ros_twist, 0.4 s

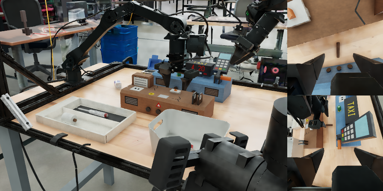R 162 -201 161, -20 50 -84, 96 -6 -27, 79. L 72 -2 53, 0 0 -100, 27 96 0, 73. Camera -844 -372 426, 81 45 -38, 49 -87 -1

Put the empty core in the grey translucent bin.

right_twist: {linear: {x: 0.000, y: 0.000, z: 0.000}, angular: {x: 0.00, y: 0.00, z: 0.00}}
right_gripper: {position: 0.080}
left_twist: {linear: {x: 0.001, y: 0.002, z: 0.058}, angular: {x: 0.01, y: 0.00, z: 0.00}}
left_gripper: {position: 0.080}
